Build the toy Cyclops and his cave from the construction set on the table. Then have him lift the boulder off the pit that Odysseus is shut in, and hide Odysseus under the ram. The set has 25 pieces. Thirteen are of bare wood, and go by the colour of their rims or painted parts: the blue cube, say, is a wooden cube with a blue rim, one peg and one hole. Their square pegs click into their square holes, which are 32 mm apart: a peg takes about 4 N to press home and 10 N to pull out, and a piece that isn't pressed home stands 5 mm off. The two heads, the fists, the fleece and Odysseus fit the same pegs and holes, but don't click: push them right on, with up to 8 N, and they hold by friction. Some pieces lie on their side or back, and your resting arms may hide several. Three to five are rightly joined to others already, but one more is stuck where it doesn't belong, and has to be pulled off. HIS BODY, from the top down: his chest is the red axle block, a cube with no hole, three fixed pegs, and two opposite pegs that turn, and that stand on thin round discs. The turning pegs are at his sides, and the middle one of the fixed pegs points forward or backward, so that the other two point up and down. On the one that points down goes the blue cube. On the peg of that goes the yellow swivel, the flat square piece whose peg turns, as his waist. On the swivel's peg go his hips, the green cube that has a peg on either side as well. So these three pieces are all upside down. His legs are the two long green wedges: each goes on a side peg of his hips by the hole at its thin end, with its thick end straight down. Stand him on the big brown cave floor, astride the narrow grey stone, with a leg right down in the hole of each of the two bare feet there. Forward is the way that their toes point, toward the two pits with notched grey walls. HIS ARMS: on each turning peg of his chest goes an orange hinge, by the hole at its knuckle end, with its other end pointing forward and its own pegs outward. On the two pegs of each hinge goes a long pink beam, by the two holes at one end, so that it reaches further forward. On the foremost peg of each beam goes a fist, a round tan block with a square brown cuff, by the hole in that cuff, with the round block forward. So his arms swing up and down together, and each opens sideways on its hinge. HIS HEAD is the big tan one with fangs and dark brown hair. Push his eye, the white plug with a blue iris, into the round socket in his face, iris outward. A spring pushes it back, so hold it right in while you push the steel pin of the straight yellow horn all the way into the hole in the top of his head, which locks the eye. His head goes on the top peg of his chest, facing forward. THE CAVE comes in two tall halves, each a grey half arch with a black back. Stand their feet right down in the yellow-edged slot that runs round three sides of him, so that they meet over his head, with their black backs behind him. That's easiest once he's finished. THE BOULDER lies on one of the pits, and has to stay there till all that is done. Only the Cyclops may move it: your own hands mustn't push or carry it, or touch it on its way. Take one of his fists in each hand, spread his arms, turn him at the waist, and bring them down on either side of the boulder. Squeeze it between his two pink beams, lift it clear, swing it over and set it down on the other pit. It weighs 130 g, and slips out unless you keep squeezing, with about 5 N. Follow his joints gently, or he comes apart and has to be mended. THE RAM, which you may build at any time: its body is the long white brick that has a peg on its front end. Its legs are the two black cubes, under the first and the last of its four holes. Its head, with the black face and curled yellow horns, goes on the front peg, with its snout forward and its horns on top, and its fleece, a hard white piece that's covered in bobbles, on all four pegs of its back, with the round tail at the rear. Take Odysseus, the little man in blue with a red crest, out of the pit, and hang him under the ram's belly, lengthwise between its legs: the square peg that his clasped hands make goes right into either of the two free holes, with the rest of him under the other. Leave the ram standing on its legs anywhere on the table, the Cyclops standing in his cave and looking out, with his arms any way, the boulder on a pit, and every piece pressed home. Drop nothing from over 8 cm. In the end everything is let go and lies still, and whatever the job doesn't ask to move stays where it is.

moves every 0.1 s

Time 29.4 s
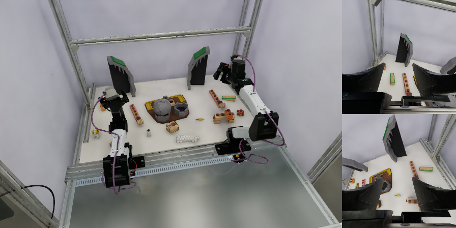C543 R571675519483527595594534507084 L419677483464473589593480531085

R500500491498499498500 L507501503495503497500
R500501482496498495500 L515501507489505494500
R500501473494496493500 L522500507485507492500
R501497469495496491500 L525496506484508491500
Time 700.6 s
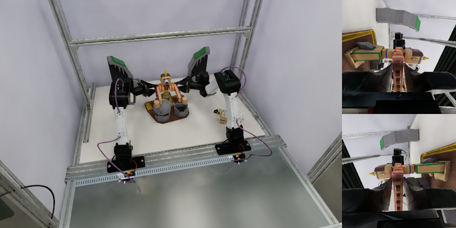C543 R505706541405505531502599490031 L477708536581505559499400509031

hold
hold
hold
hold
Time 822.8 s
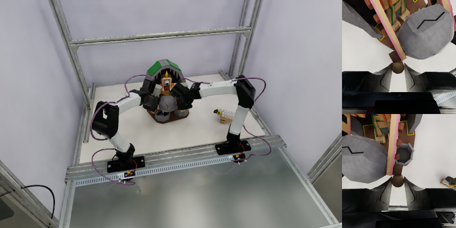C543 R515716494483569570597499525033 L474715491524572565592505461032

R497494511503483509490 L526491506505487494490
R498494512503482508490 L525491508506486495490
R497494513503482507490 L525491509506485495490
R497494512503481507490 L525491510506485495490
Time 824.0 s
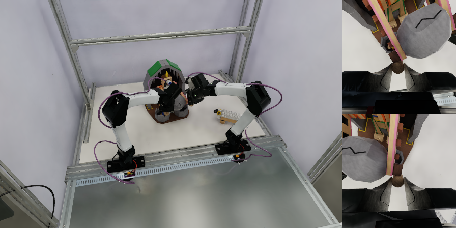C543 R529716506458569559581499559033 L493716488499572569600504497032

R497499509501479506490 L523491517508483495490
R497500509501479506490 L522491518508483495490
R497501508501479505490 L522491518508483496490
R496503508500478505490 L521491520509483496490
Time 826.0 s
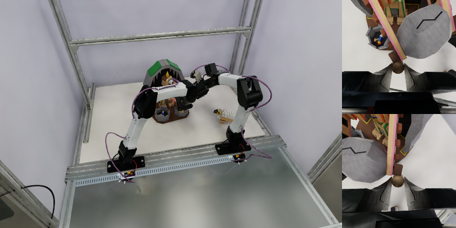C543 R539716524439568541551495586033 L514717492473573563592500540032

R490505486494492505490 L496491517510497501490
R490506486494492505490 L496491517510497501490
R490506486494492505490 L496491517510497501490
R490506486494492505490 L497491517510497501490
R490506486494492505490 L496491517510497501490
R490506486493492505490 L497491516510497501490
R490505487494492505490 L497491516510497501490
R490505487494492504490 L497491516510497501490
R490504486495493504490 L497491516510497501490
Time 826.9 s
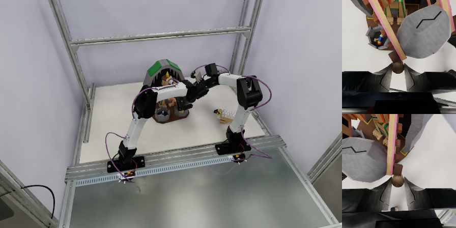C543 R539716524438567540551496586033 L514717493473573563592500540032

R490504486495493503490 L497491517510497501490
R490507486496493505490 L496495516511497503490
R489511487497493507490 L495498516512497504490
R489514487499493508490 L494501517514497506490
R488517487500493509490 L494504517514498507490
R488518486500494509490 L494505516515498508490
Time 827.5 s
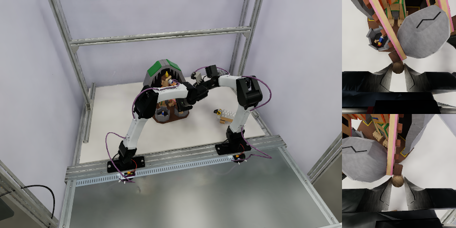C543 R538718525435564541550495586033 L513719493470569565592502540032

R489517485500495509490 L494504515514498507490
R489517485500495509490 L494504515514498507490
R490517484500495509490 L495503515514499507490
R490517485500495509490 L495503515514499506490
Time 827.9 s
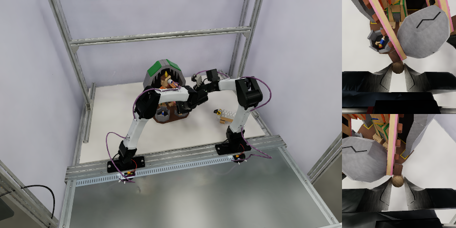C543 R537721526431557544550494586033 L511722494466564569591505540032

R490517485500495509490 L495503515514499506490
R490517485500495508490 L495503515514499506490
R490517485500495508490 L495503516514498506490
R491514485499495507490 L497499515513498505490
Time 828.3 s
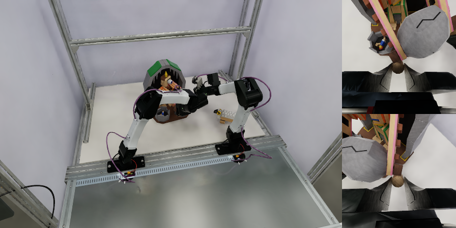C543 R536724526429552547551492586032 L511724494464559572591507540032

R491515486499495507490 L497499515513498505490
R490516486499494507490 L496500516513498505490
R490515486498494507490 L496499516513498505490
R489516487498494507490 L496499516513498505490
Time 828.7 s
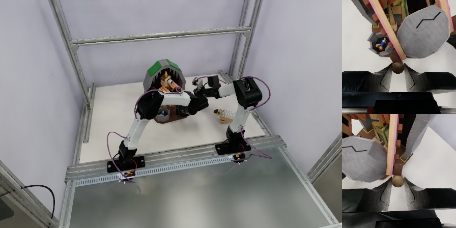C543 R535726527427547549551490585032 L510727495461556574591510541032

R490516487498494507490 L496500516514498505490
R490516486498494507490 L496499515513499505490
R491513485497494505490 L497497514513499504490
R492511484496494504490 L498494514511499503490
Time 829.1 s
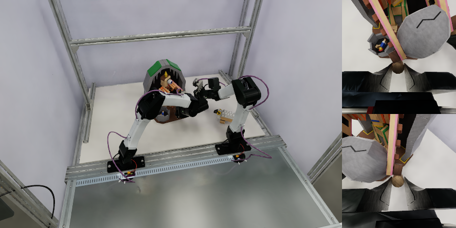C543 R535727527425543550551489585033 L509728495460552575591511541032

R492511484495494503490 L498494513510499503490
R492511484495494503490 L498494513510499502490
R492511484495494503490 L498494513510499502490
R492511484495495503490 L498494513510499502490
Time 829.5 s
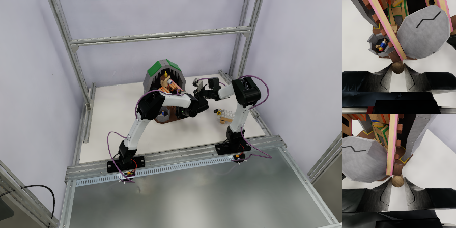C543 R535727527425543550551489585032 L509728495460552576591511541032

R492511484495495503490 L498493513510499502490
R492510484495495503490 L498493513509499502490
R493511484495495503490 L498493513509499502490
R493511484494495503490 L498493513509499502490
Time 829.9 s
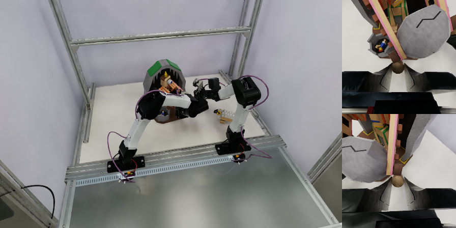C543 R534727527425542551551489585032 L509728495460551576591510541032

R493511484494495503490 L498493512509499502490
R493511483494494502490 L498493512508499502490
R493510483494495502490 L498492512508499502490
R500500500500500500490 L500500500500500500490
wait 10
L500500500
hold
hold
hold
hold
hold
hold
hold
R500500500
hold
hold
hold
hold
hold
R503499501501499498490 L493498495498505500490
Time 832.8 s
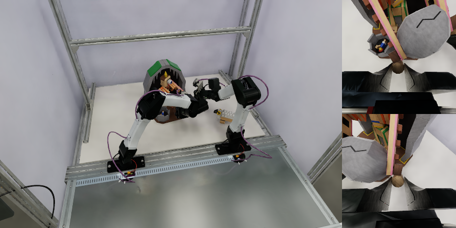C543 R534727527425542551551489585032 L509728496460551576591510541032

R505497503501498497490 L486497490497510501490
R507494504501497495490 L482494487495513500490
R510492505500496493490 L480488485492514501490
R512487504497497490490 L486482488490511498490
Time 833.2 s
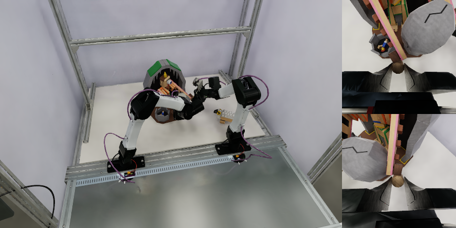C543 R535726528424544547548489587033 L506728492468552579594509531032

R514484502495498487490 L490478490488508496490
R516478499492500484490 L494473492486506492490
R518474497490501482490 L495470491483505490490
R519472495489502480490 L496465491481505489490
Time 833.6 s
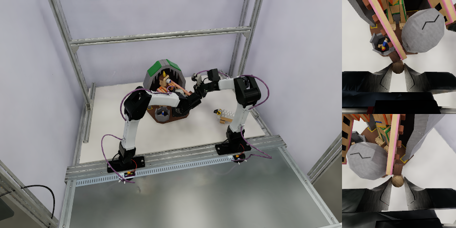C543 R536719528427555540543493590033 L506722491477562575596501528032

R518470494488502479490 L495464490481505489490
R516471494488502479490 L492464490481506490490
R515474494487502478490 L488465489481506490490
R515480493486503479490 L480469488480509492490
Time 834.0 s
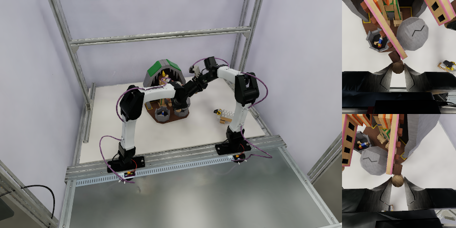C543 R536708528436570532542497591033 L509712491491573567596488527032

R514483490486504479490 L475471487481511494490
R513486485487506481490 L467475484482516496490
R512488480487509483490 L462478483484519498490
R510494474488512486490 L453485483488523501490
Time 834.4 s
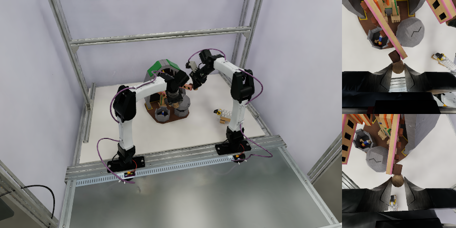C543 R536701527446580527545501589033 L505704490505581558596479520032

R508498471490514489490 L447492482491527504490
R507503470492516491490 L442499484495530507490
R506503471495519492490 L444500487497533506490
R507503471497520493490 L446502490498534506490
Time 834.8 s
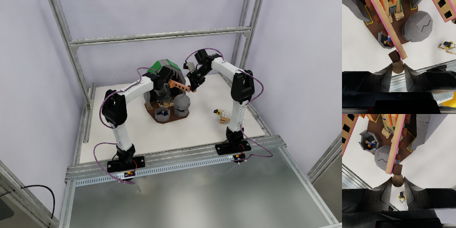C543 R532700519451583527555506583032 L490702488517583552598480500032

R506505471497521493490 L446503493499535506490
R504506473498521493490 L446504498501536507490
R503507474498520493490 L447504501501536506490
R502508475498520494490 L449505504502536506490
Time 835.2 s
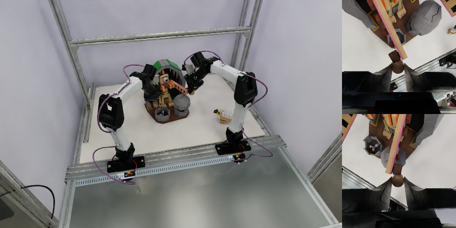C543 R528700512456583533569508572033 L476702490529584547595481475032

R503508477497518494490 L454505504502534505490
R506509482498515494490 L464504501502529504490
R507511485500513494490 L470506502503525505490
R508514486501512495490 L475506502503523505490
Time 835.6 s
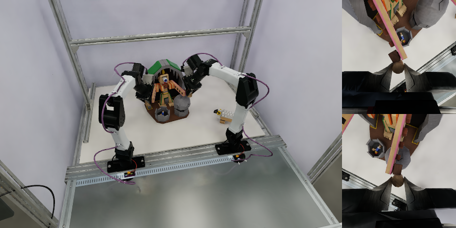C543 R525700507460584538577509563033 L466703493536583543588485455032

R508514487501511495490 L477506502503521505490
R510513490501509495490 L481505500502517504490
R511512493503508495490 L484505498503514503490
R511512496506507496490 L486505497503512503490
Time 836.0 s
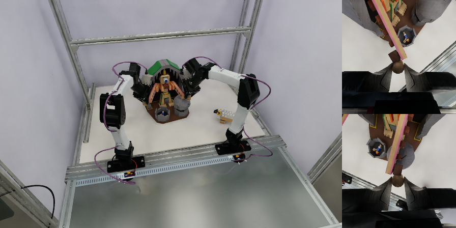C543 R523703503461583539581510558033 L462704495538583541582490444032

R512512498507507496490 L487507496503510503490
R512512499508506496490 L488508496504510502490
R512512501508505496490 L488509496504509502490
R512512501508505496490 L488507496505508502490
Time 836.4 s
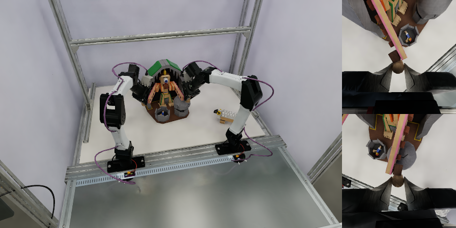C543 R522706502461581544582509556033 L461706496538582542579494439032

R513509501506505496490 L490504495504507501490
R513506502505505495490 L492502494502506500490
R514504502504504495490 L493501493501505500490
R514504503503504494490 L493501493500505500490
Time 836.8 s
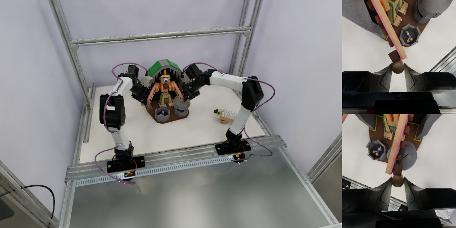C543 R522707501461579546583509555032 L460707497538581544578497437032

R514504503503504494490 L493501492500504499490
R515504503503503494490 L493501492500504499490
R515504503503503494490 L494501492499504499490
R515504503503503494490 L494501492499504499490
R515504503503503494490 L494501492499504499490
R515504503503503494490 L494501492499504499490
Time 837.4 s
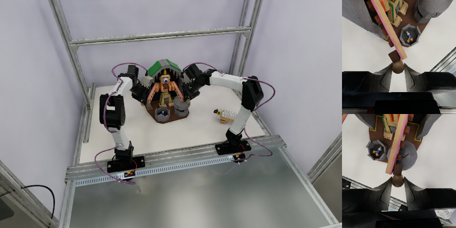C543 R522707501461579546583509555033 L460707497538581544578497437032

R514504503503503494490 L494501492499504499490
R514503503503503494490 L494502492499503499490
R512503503502503495490 L495502491499503499490
R511503503502503495490 L497501491
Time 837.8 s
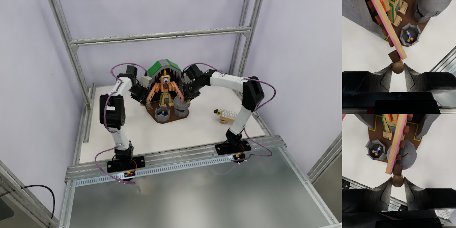C543 R523707501461579547583508555033 L459707497540581544576497436032

R511503503502503495490 L498501492
R511503504502503495490 L498500493
R510503504502503495490 L498501493
R510503504502502495490 L498501493
R511503504502502495490 L498500493
R510503504502503495490 L498500493
R510503504502503495490 L498500493
R510503504502503495490 L498500493
R510503504502503495490 L498500492
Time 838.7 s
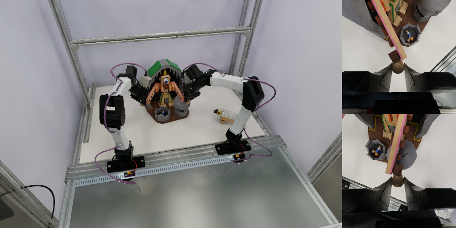C543 R523707501461579547583508555033 L459707497540581544576497435032

R511502504502503495490 L499501493
R511503504502502495490 L499501493
R510503504502502495490 L499501494
R510503504502503495490 L499500494
R510503504502503495490 L499500494
R510502504502503495490 L499501494
R510502504502503495490 L500501494
R510502504502502495490 L500501494
R510502504502502495490 L499501494
R510503504502503496490 L499501495
R510503504502503496490 L500501495
R510502504502503496490 L500501495
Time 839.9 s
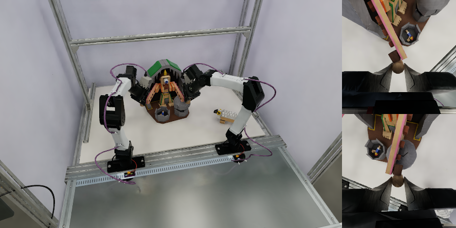C543 R523707501461579547583508555033 L458707496541580544575497434032

R510502504502502495490 L500501495
R510502505502502495490 L499501495
R510502505502503496490 L499501495
R510502505502503496490 L499501495
R510502505502503496490 L499501495
R510502504502503496490 L500501495
R509502505502503496490 L499501495
R509502505502503496490 L499501496
R509502505502502496490 L499501497
R509502505502502496490 L500501497
R509502505502503496490 L500501497
R508503504502502497490 L500502498500500500490
R506504503503502498490 L500503498501500501490
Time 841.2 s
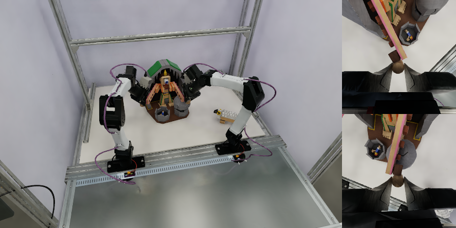C543 R523707501461579547583508555033 L458707495541580543575497434032

R505505503504501498490 L500504499502500501490
R502505503504501499490 L500504501503500501490
R500505503504501500490 L500504503504500501490
R499505503504500501490 L500504503504499501490
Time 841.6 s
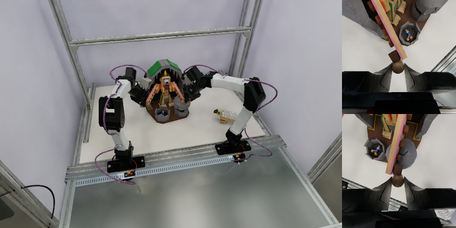C543 R523708500461578549583507555033 L458708495541579545575499434032

R500504503504500500490 L500503503503499501490
R500504503503501499490 L500501504
R501504504 L500500504
R501504504 L500500504
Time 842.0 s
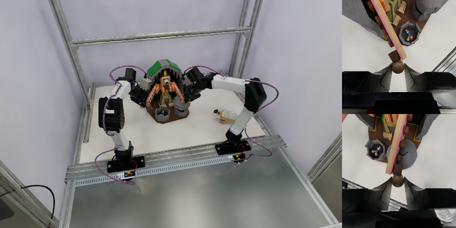C543 R523708500460577550583507556033 L458708495541579546575499434032

R501504504 L500501504
R501503504 L500501504
R501503504 L500500504
R501503504 L500500504
R501503504 L500500504
R501503504 L500500504
R501503503 L500501504
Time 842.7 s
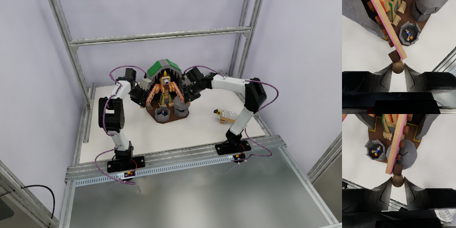C543 R523708500460576550583507556033 L458708495541579546575499434032

R501503503 L500501504
R501503503 L500500504
R501503503 L500500504
R501503502500500499540 L500500504501500502540
R501503502500500499540 L500501504501500501540
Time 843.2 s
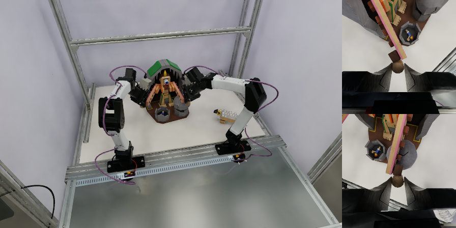C543 R523708500460576551583507556051 L458708495541579546575500434050

R501503502500500499539 L500500504501500501540
R503503501500500498505 L500500503501499501507
R503503500 L500501503
R504503500 L500501503
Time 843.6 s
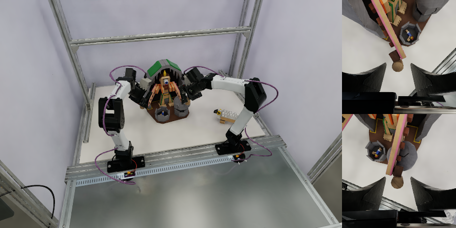C543 R522709501459575551583507556073 L458708495541578547575500434073

R504502500 L500501503
R504502500 L500502502
R504502500 L500502502
R504502500 L500502502
R504502500 L500502502
R504502500 L500502502
R504502500 L500502502
R504502500 L500502502
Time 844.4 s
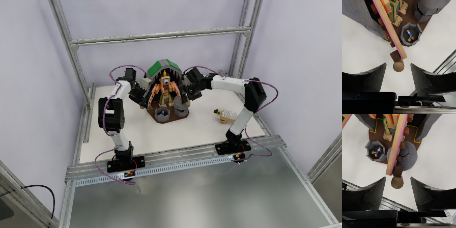C543 R522709501459576551582506556073 L458708496540578548576501434073

R503502500 L500502501
R503501500 L501502500
R503501500 L501502500
R503501500 L501502500
R503500499 L501502500
R503500499 L501502500
R503500499 L501502500
R501498500499506498500 L503501500499493499500
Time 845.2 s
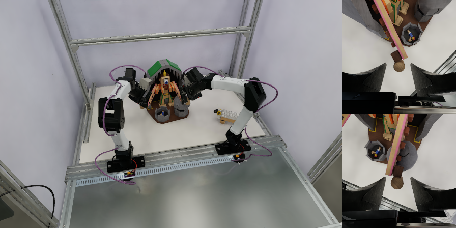C543 R522709501460576551582506556073 L458708496539578548576502435073

R499496500499510496500 L505501501498486498500
R495493500499514495500 L506500501498480497500
R492487501500517496500 L506499501499476497500
R493484503501520497500 L504496502500473497500
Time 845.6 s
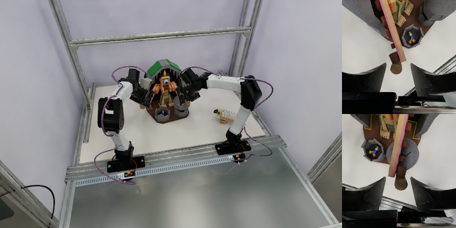C543 R520710500469579552587501550073 L460709496533579552585499448073

R496485503502521496500 L503495503500472497500
R498487506501520496500 L503496507500474497500
R499488508501518497500 L502497510500477497500
R501489513501514498500 L501497513501483498500
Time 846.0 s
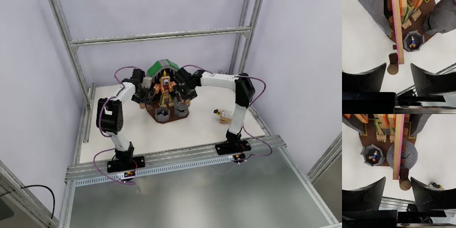C543 R517708501480581556593497538073 L461708496522579557594497467073

R501490513502510500500 L501497516501489499500
R501491513502507500500 L502496517502494500500
R500490513502505501500 L503493517503497500500
R499490512502505502500 L503491514503498500500
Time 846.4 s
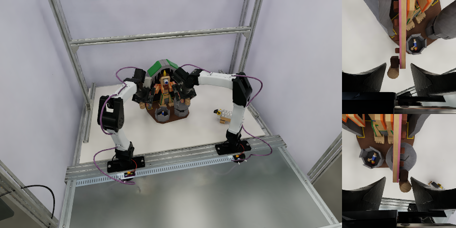C543 R517709503483581556594495535073 L461710499518580557596497473073

R499489513502504502490 L504490514503499499491
R499489514502504502490 L504491515503499499491
R498489515502504502493 L505492515503499500493
R498490512502503502500 L504493512
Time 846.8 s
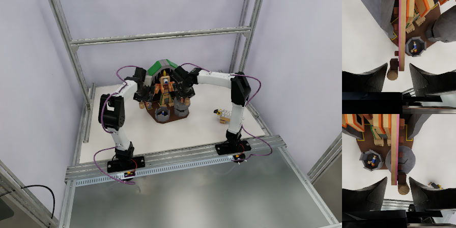C543 R516708505484581557594495533064 L461709501518580558596497474065

R499490509502503502500 L503492510
R499490507502502502500 L503492508
R499490507502502502500 L502492507
R499490507502502502500 L502492507
R499490507502502502500 L502492507
R499490507502502502500 L502492507
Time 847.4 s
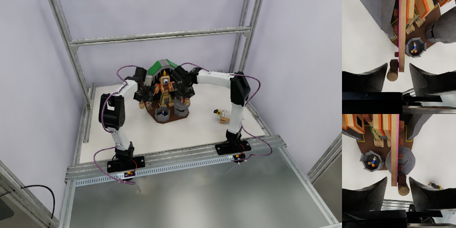C543 R516708506484581557594495533064 L462709502518580558597497474065

R500491506502502502500 L503492507
R501495503 L502493507
R502498501 L502493507
R502499500 L502493507
R502499500 L502493507
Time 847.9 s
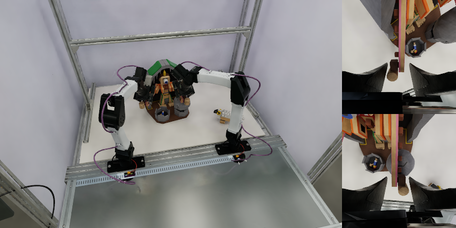C543 R515706507483580558595497532064 L462709502518579558597497474065

R502499500 L502493507
R502499500 L502494506
R502499500 L502496503
R502499500 L501498501
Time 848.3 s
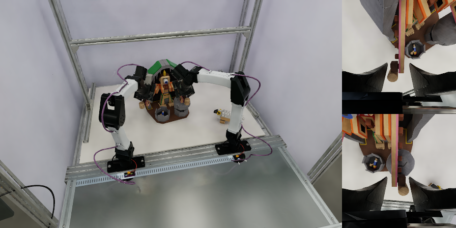C543 R515706507483580558595497532064 L462708504518578560597498474065

R502499500
R502499500
hold
R501499500500500500493 L497500501500500500493
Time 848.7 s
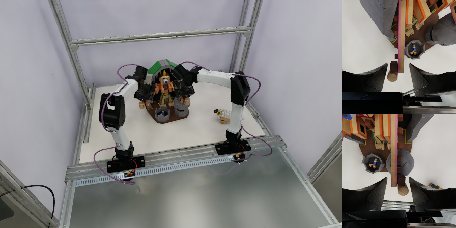C543 R516706507484580558595496532063 L462708504518578560597498474064

R501499500500500500493 L495500501500499500493
R501499499500500500486 L495500501500500500486
R501499499500500500486 L496500501500500500486
R501499499500500500486 L497500501500500500486
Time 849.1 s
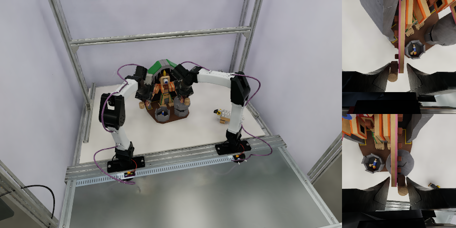C543 R516706507484580558595496532045 L462708504518578560597498474047

R501499499500500500486 L497500501500500500486
R501499499500500500486 L497501501500500500486
R500499499500500501486 L497500500500500500486
R500500499500500500486 L497501500500500500486
